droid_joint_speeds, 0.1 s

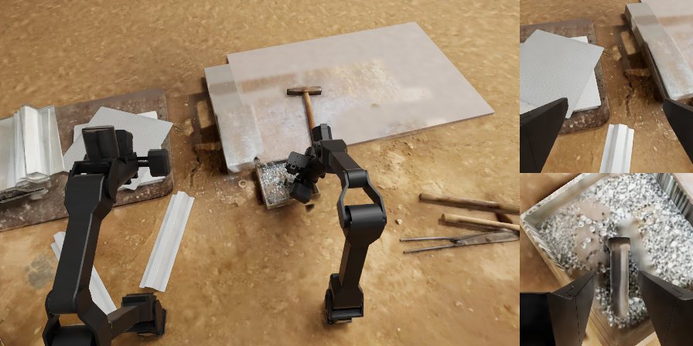R joints 0 112 76 -44 -21 -63, 391 -185 34, 16 37 -92, 91 -42 -1, 38. L joints 0 70 74 -45 1 0, 351 246 276, 76 -3 -65, -2 -100 2, 86. Camera -119 -40 925, 53 -2 -85, -6 -100 -1

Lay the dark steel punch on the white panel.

[-0.01, 0.03, -0.04, 0.07, -0.02, -0.02, 0.56, 0.00, 0.00, 0.00, 0.00, 0.00, 0.00, 0.00]
